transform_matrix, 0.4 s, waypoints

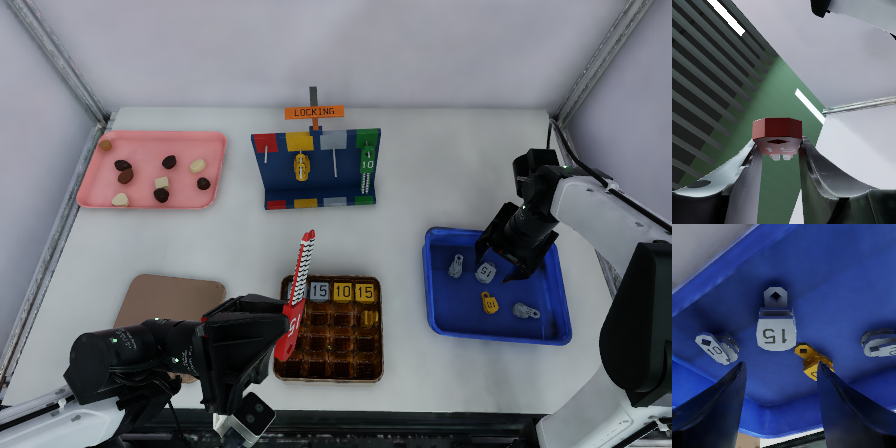R 324 -318 57, 7 -7 -100, -63 -77 1, 47. L 130 26 356, -15 -92 35, 63 -37 -69, 26. Camera 27 -23 737, 49 1 -87, 1 -100 0
right matrix: 0.770 -0.635 0.069 0.324 -0.631 -0.773 -0.066 -0.318 0.095 0.007 -0.995 0.057; gripper: 0.047
left matrix: -0.765 0.626 -0.151 0.130 -0.117 -0.365 -0.923 0.026 -0.633 -0.689 0.353 0.356; gripper: 0.026

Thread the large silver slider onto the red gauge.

right matrix: 0.768 -0.635 0.089 0.328 -0.630 -0.773 -0.075 -0.316 0.116 0.002 -0.993 0.034
left matrix: -0.765 0.626 -0.152 0.130 -0.115 -0.366 -0.924 0.026 -0.634 -0.689 0.352 0.356; gripper: 0.000
